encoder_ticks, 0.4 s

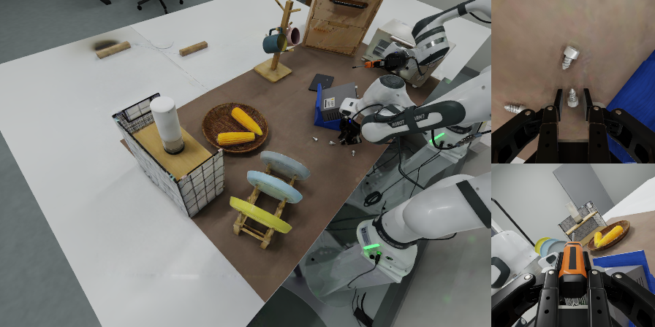R joints 21 -10 -9 -155 122 104 -115, 437 -59 236, 35 93 11, 78 -22 -59, 25. L joints -20 -15 -15 -161 -20 153 -74, 341 167 15, 7 -14 -99, 85 -52 13, 30. Camera 254 958 743, 34 -44 -83, -72 -69 8
2287,1939,1951,282,3438,3234,738,25,1822,1875,1875,216,1816,3787,1210,30

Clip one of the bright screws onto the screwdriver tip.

2295,1945,1946,283,3441,3220,739,0,1820,1874,1873,203,1810,3809,1214,0
